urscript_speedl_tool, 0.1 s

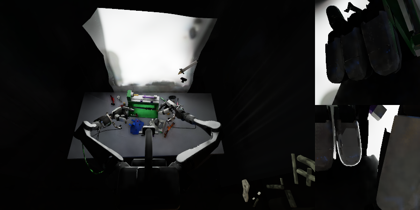R 48 1176 637, -100 2 -1, 0 -38 -92, 34, tips 39 104 69, 43 45 75, 26 76 4, 40 74 -8, 53 73 -26. L -187 1118 564, 71 -70 -7, 41 33 85, 89, tips 30 -133 73, 32 -18 78, 20 -73 12, 33 -72 -2, 47 -71 -16. Camera 1301, 2 86 51, 100 -2 0

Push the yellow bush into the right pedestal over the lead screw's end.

speedl(in_tool([0.040, -0.078, -0.092, 0.31, 0.34, -0.54]), a=5) # right
rq_move(147) # right
set_thumb([0.000, 0.000, 0.000]) # right
set_index([0.000, 0.000, 0.000]) # right
set_middle([0.000, 0.000, 0.000]) # right
set_ring([0.000, 0.000, 0.000]) # right
set_little([0.000, 0.000, 0.000]) # right
speedl(in_tool([0.000, 0.000, 0.000, 0.00, 0.00, 0.00]), a=5) # left
rq_move(0) # left
set_thumb([0.000, 0.000, 0.000]) # left
set_index([0.000, 0.000, 0.000]) # left
set_middle([0.000, 0.000, 0.000]) # left
set_ring([0.000, 0.000, 0.000]) # left
set_little([0.000, 0.000, 0.000]) # left
